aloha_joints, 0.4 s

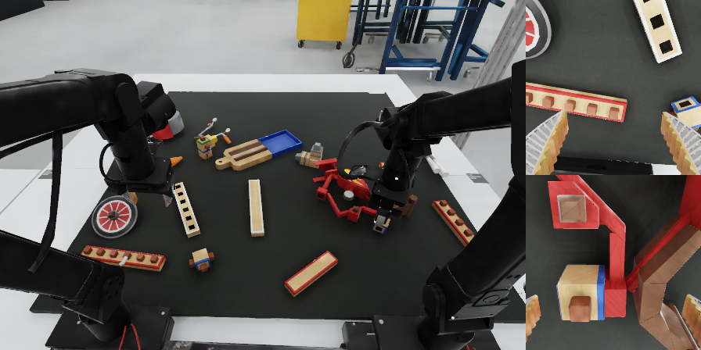R joints 8 89 52 -47 4 -56, 271 -263 73, 11 -6 -99, 88 -45 13, 90. L joints -17 68 55 -71 -7 -19, 198 249 156, 12 8 -99, 5 -100 -8, 61. Camera -195 -3 566, 75 4 -66, 4 -100 -1
[-0.292, 1.190, 0.967, -1.236, -0.115, -0.326, 0.68, 0.145, 1.553, 0.914, -0.821, 0.065, -0.986, 1.00]

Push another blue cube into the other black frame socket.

[-0.580, 1.217, 0.828, -1.110, -0.048, 0.099, 0.69, 0.145, 1.552, 0.918, -0.821, 0.065, -0.984, 1.00]
